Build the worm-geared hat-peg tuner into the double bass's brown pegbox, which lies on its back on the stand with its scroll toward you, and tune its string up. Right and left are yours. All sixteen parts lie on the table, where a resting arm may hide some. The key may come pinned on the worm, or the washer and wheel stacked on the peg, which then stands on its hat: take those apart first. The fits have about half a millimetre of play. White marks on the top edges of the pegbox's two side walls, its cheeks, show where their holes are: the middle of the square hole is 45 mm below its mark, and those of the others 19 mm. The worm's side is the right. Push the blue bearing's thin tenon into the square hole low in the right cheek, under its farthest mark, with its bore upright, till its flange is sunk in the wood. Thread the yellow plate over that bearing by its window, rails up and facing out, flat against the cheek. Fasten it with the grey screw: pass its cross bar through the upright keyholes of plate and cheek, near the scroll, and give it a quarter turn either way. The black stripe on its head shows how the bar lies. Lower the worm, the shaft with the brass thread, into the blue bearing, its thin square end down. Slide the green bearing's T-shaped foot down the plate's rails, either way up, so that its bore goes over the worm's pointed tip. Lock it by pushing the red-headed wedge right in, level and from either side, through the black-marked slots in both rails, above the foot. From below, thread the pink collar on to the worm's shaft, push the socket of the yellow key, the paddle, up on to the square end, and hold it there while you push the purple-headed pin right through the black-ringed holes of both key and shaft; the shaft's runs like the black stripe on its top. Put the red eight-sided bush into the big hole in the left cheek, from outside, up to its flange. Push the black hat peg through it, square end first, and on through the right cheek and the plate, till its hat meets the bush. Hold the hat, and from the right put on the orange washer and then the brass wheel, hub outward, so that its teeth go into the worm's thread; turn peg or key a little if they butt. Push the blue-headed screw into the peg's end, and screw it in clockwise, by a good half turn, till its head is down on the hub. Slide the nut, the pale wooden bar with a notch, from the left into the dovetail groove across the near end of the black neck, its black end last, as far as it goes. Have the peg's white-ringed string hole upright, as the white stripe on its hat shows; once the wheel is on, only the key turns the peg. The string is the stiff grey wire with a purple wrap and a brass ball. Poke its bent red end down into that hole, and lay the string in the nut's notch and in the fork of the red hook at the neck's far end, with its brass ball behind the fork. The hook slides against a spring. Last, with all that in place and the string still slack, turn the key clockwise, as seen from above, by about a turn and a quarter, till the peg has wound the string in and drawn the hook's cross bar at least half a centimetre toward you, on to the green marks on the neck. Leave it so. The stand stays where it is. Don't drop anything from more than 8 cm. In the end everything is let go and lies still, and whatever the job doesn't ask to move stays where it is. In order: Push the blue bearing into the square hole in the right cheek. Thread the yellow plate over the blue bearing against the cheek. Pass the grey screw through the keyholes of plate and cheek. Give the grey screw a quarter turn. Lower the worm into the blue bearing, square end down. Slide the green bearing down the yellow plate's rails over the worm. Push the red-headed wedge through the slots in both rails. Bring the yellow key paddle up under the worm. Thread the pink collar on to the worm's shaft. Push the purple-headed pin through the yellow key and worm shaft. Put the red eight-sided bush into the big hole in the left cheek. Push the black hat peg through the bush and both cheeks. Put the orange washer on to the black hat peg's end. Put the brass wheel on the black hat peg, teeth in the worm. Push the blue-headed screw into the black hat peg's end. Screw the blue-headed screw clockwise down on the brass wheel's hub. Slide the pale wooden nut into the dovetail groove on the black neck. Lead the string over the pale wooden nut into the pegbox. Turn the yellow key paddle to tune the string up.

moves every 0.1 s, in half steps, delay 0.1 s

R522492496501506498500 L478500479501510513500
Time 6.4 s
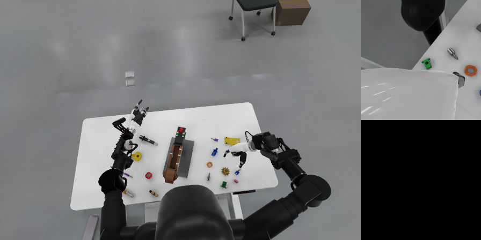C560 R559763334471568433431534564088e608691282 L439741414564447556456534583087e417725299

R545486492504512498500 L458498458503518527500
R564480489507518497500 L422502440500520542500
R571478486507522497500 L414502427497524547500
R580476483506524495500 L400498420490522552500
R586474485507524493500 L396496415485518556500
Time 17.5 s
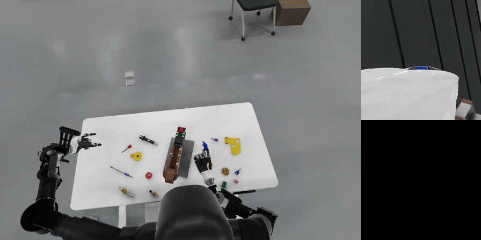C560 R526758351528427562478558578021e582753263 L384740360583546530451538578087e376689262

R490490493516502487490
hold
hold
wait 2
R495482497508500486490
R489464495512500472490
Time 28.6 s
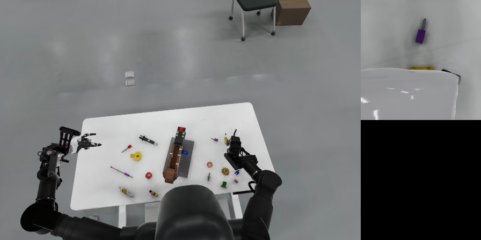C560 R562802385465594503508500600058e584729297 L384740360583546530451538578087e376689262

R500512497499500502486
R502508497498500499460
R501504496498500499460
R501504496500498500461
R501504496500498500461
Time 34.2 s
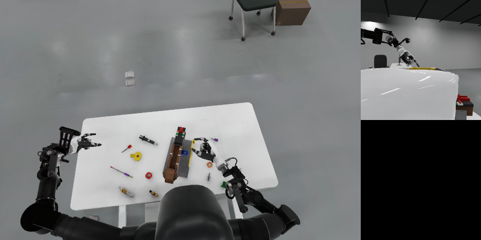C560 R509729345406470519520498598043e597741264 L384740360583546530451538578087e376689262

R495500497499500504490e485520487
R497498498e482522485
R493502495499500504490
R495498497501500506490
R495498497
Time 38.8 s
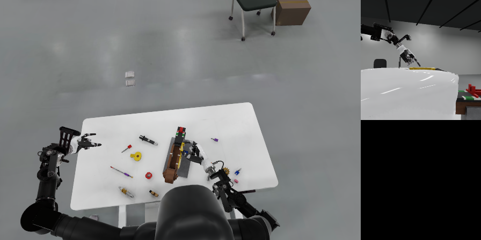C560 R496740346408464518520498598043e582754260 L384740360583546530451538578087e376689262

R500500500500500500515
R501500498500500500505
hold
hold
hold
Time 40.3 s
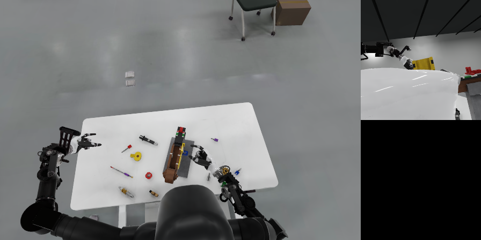C560 R506747343416451524514523596055e587751251 L384740360583546530451538578087e376689262

R520546482449494545496
R520544482451496546500
R518546481449496547500
R518546481451498546500
R518544481452500547493
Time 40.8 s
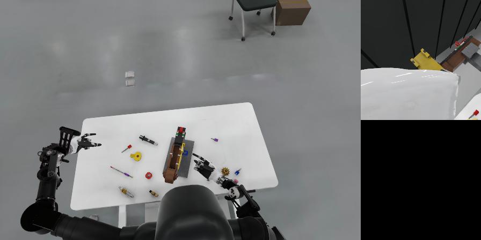C560 R511757338440435547488565575055e586751243 L384740360583546530451538578087e376689262

R518544481451502549494
R518546481451506549495e496496478
R518544481451506549500e499494480
R521544481452508547495
R521544481454512548500
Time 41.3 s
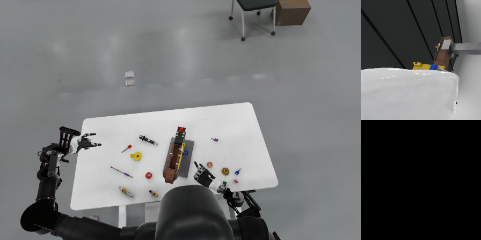C560 R516767334472442576456579543046e584751237 L384740360583546530451538578087e376689262

R518546478453514550495
R518544481452514547500e499494480
R517544480452518547495e505490482
R521544481454518544500
R519544479453520545500
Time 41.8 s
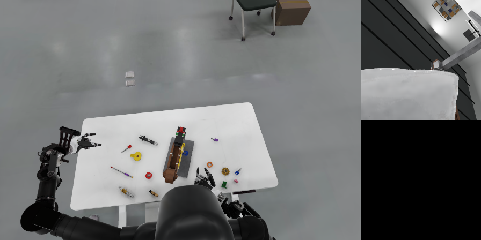C560 R521778329504475597426564520038e581750230 L384740360583546530451538578087e376689262

R518542478453524545500
R516542477452526544493
R515540479452526544493e490490473
R515538479454528541500e495490477
R518536481457526536500
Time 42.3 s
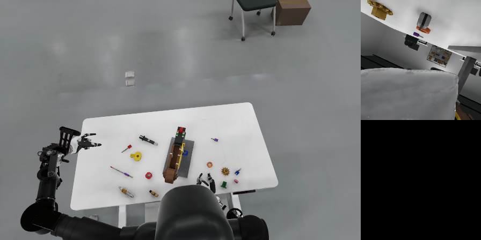C560 R526789324526525593408536516030e576749222 L384740360583546530451538578087e376689262

R514532483461526534500
R510528485464524531500
R508522486470520525500e499494492
R508518489473518520500e510496500
R508510496487508508500
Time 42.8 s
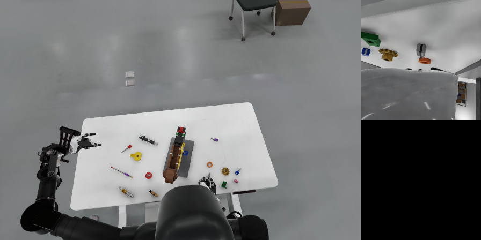C560 R529797320532562572406517528030e572747217 L384740360583546530451538578087e376689262

hold
hold
hold
hold
R502516504
R505530511
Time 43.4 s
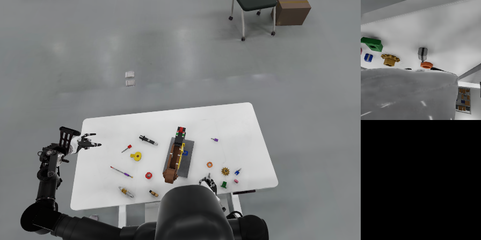C560 R530798320533565569406516529030e573747217 L384740360583546530451538578087e376689262

R504530515
R504526515e515512530
R502520511e521510529
R506516512
R503508510
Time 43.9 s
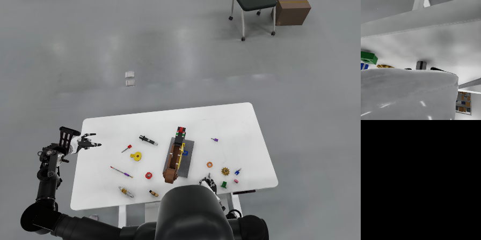C560 R531805322533565569406516530030e575749222 L384740360583546530451538578087e376689262

R499502504
R499498502500500500472
R499498502500500500472
R499498502500500500488
R499498502500500500488
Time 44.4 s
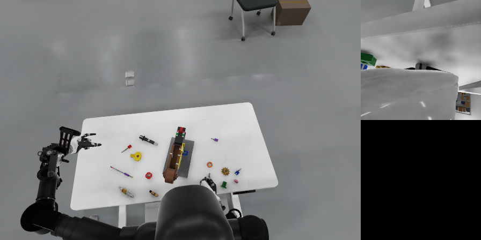C560 R531806322533565569406516529015e575750223 L384740360583546530451538578087e376689262

R499498502500500500488
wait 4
R501488498
R500476497
R500474493
R501476491
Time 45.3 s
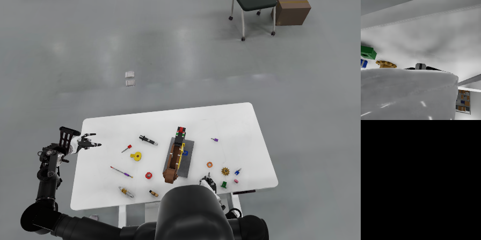C560 R531802323532564569406516529015e576749223 L384740360583546530451538578087e376689262

R507476493505496493490e527486500
R511476495508492489490e534484504
R513474499510490485490
R512472501509490487490
R510486497504494491490
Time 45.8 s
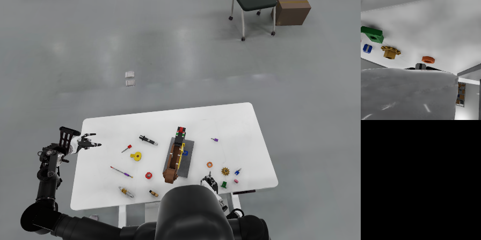C560 R532795322533558575406521526015e581746222 L384740360583546530451538578087e376689262

R511486498506494487490
R514480498510490485490
R514480498510488485490
R510492497504494491490
R504500498
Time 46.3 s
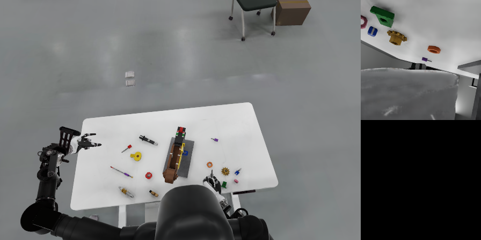C560 R534790322533548581407529521015e586743223 L384740360583546530451538578087e376689262

hold
hold
R502500501509492487490
R500498503518484474490
R503498507525478464490
R503496510533474457490
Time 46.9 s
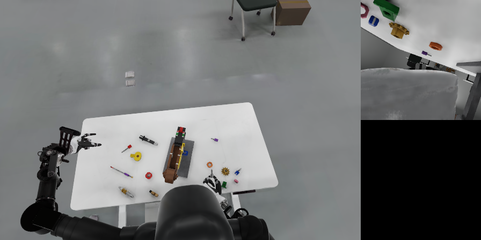C560 R534789323532536588410540516015e588742224 L384740360583546530451538578087e376689262

R499492512536474452490
R496488512536478449490
R494484513540480447490
R492484514540482447490
R492482514540486447490
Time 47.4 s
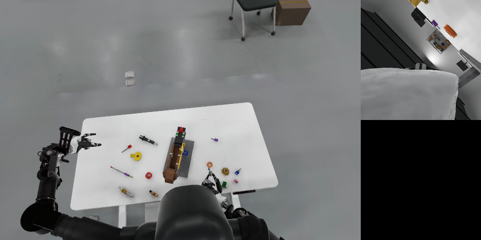C560 R533786325518491598433572519015e592742230 L384740360583546530451538578087e376689262

R490476515541488448490
R488474514541492448490
R487472515543494450490
R484468513545496451490
R484466513546498452490
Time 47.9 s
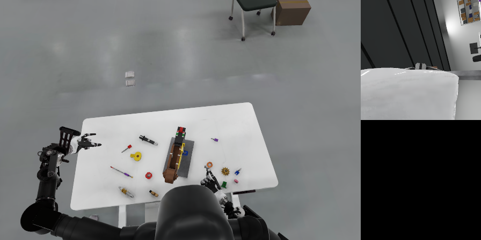C560 R530779328494450586470584546015e593744234 L384740360583546530451538578087e376689262

R481462513548500453490e495512521
R479458512548500453490e495510524
R478450514549500454490
R473448510550502457490
R467444506552502458490
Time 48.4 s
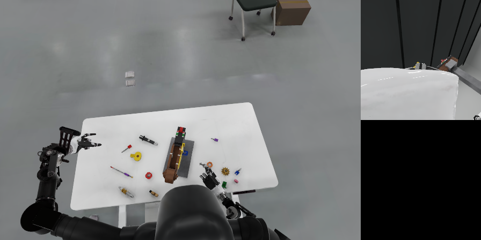C560 R524767330465426557504560580015e591747238 L384740360583546530451538578087e376689262

R464440502552502458490
R459438496550502460490
R453432491551500463490e476518500
R452436488546500469490e470520494
R451446483540502474490
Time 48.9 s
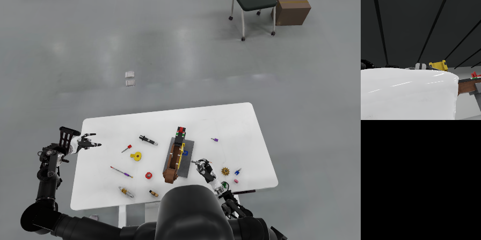C560 R513751329435427520518510598015e587750241 L384740360583546530451538578087e376689262

R452452481535500478490
R454452482530500482490
R474472492516500492490e485508497
R493490500e487506491
hold
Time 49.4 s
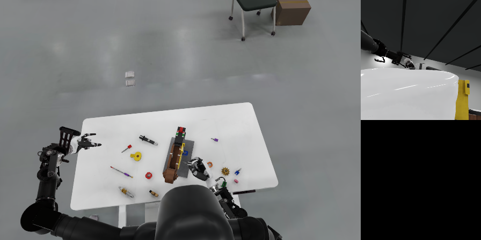C560 R503741325424435503518483597015e584752242 L384740360583546530451538578087e376689262

R500504500
R500504500
R500504500
R500504500
hold
hold
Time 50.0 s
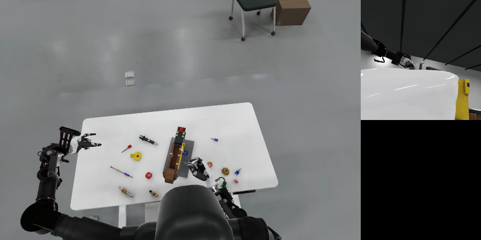C560 R503741325425434503518484597015e583753242 L384740360583546530451538578087e376689262

hold
hold
L531506490500504493482
L562510482500510483482
L588518469498516474476
L601522464499518470483
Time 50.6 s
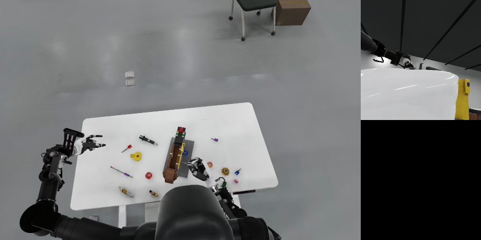C560 R503741325425434503518484597015e583753242 L393741358588539526458542581066e376689261

L612526459499520467476
L616528457499522467483
L620528455497522466477
L624528456497522466483
L624528456498522464484
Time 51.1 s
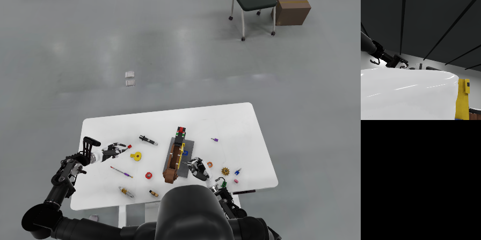C560 R503741325425434503518484597015e583753242 L422746348599511508487550586021e375693261

L627528455497524463490
L622528456497522466500
L620526458499522467505
L608524461497520469505e520548544
L597520466498518472500e523548543
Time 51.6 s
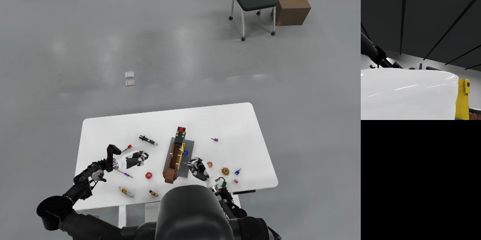C560 R503741325425434503518484597015e583753242 L452752338598481489519549585003e378703268

L580516473498514479500
L571514476497512480500
L539510486498508489500
L515504493
hold
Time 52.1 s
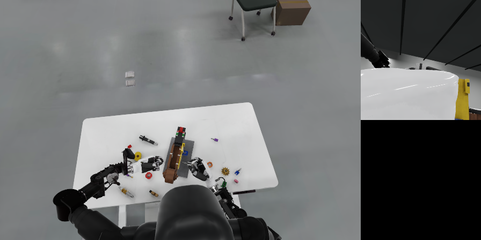C560 R503741325425434503518484597015e583753242 L468755332592466479535546581003e383712276

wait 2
L515500496
L532500493
L534500490
L526498491
L513500495
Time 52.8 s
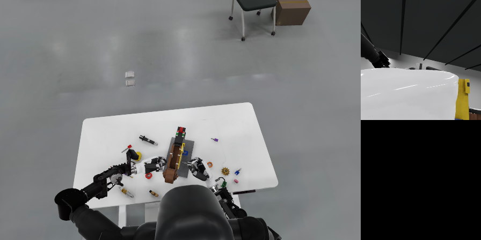C560 R503741325425434503518484597015e583753242 L473755331592466480535546582003e383713276

L506500499
hold
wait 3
R500510500
R500522500
R499528502
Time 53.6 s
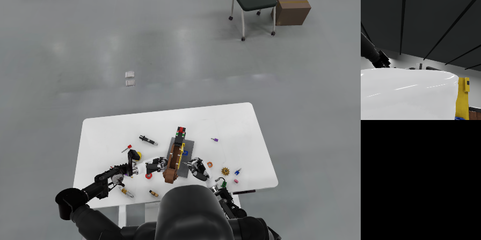C560 R503743325424435503518484597015e582753242 L474755331592466479536546581003e384714277

R497530500e477510491
R497530500e474510489
R497532500
R498532503
R498530503
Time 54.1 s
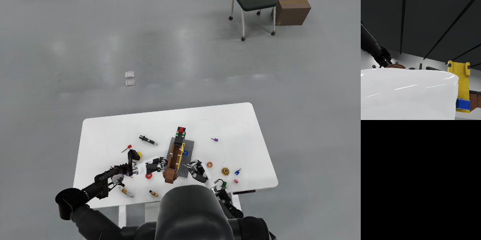C560 R503751325424435504518484597015e578755241 L474755331592466479535546581003e384714277

R493520503
R489510502e480508498
R492502501e483506496
hold
hold
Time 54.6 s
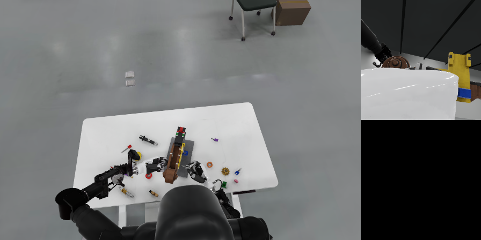C560 R501755325424435503518484597015e574756241 L474755331592466479535546581003e384714277

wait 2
R496500502
R490498503
R488498504
R488496504
R489496505
R489496505
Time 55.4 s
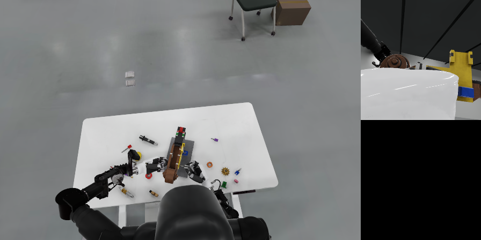C560 R499755326425435504518484597015e573757241 L474755331592466479535546581003e384714277

R490496503
R492496504
R492496504493500500490
R495498504486500502490
R499500502506500499490
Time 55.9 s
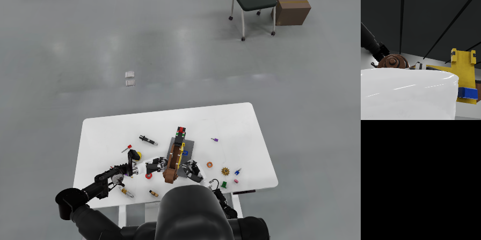C560 R497755326425435504518486597015e572757242 L474755331592466479535546581003e384714277

R499500502527500492490
R497498505512500496490
R494498505490500503490
R495498504490500503490
R496500502
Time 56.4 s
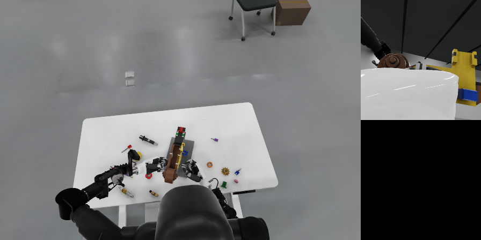C560 R496755327424435502517483597015e571758243 L474755331592466479535546581003e384714277

hold
hold
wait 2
R496500502
R493498503
R493500503
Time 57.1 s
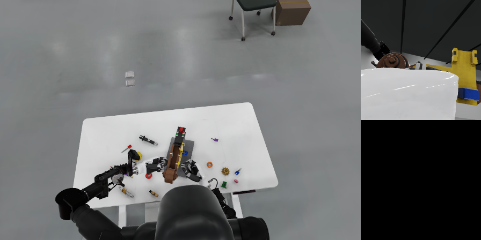C560 R495755327424435503518484597015e571758243 L474755331592466479535546581003e384714277

R492502504
R490500503
R490498503
R492500504
R492500504
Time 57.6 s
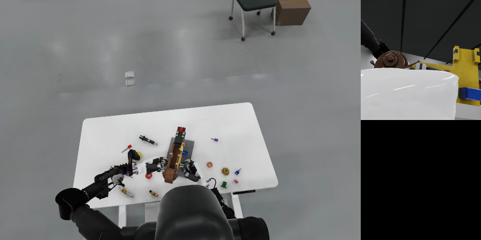C560 R493755327424435503518484597015e569759244 L474755331592466479535546581003e384714277

R494500501
hold
hold
hold
R497500500489500502490
R497500500478500504490
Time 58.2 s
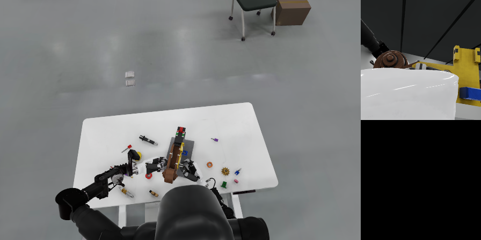C560 R492755327424435503518484597015e569759244 L474755331592466479535546581003e384714277

R498500499468500507490
R500500497463500508490 L502500497
R500500497460500508490e523490485 L502500497
R501500496461500510490e526490494 L502498497
R501500496467498506490 L502498497
